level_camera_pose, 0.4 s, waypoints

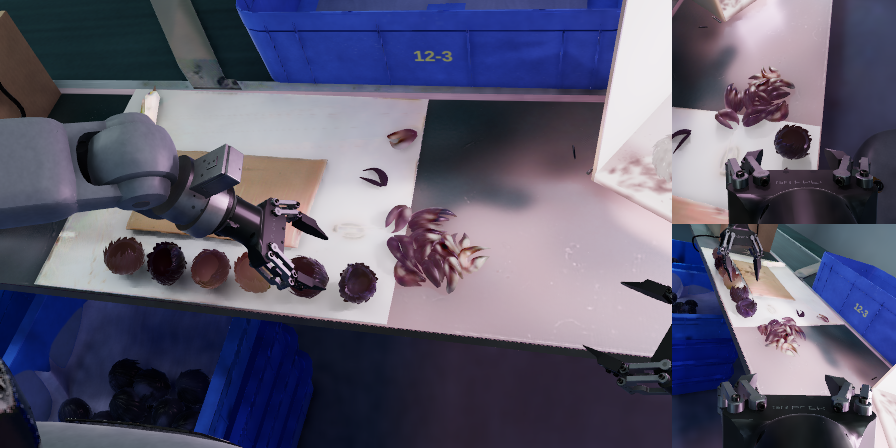R 161 717 341, -56 50 66, 61 -30 73, 80. L -169 758 475, 55 84 2, -4 6 -100, 75. Camera 858, -16 81 57, 98 20 0
R540679335444550566561470573080 L458689369555584502496506400075

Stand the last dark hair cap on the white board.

done
